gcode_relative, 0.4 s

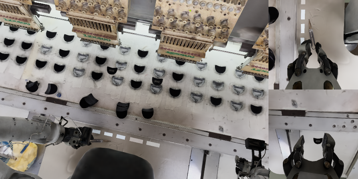R 276 -505 84, 42 2 -91, 4 -100 0, 64. L 214 174 41, 3 -69 -73, -100 -3 -1, 13. Camera 180 -44 1194, 26 6 -96, 21 -98 0

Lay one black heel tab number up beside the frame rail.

T1 G91 G1 X0.0 Y0.0 Z0.0 A0.0 B0.0 C0.0 S63.8
T2 G91 G1 X-5.9 Y2.2 Z-9.7 A0.0 B0.3 C0.1 S0.0
